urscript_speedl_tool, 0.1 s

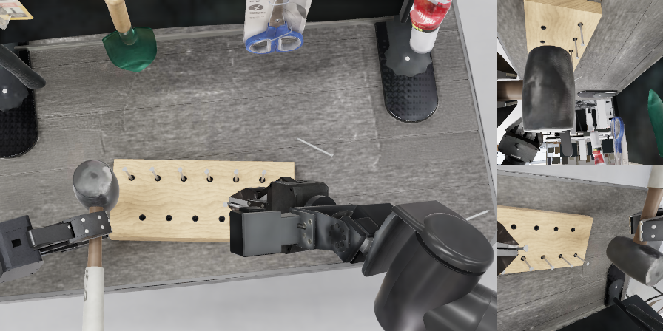R -5 997 259, -63 70 34, 4 -40 92, 2. L -185 966 221, 87 35 35, 36 -93 4, 21. Camera 1112, 0 96 30, 100 0 0

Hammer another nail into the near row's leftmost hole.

speedl(in_tool([0.115, -0.078, 0.160, -0.37, 0.31, 1.02]), a=5) # right
rq_move(255) # right
speedl(in_tool([0.000, 0.000, 0.000, 0.00, 0.00, 0.00]), a=5) # left
rq_move(255) # left
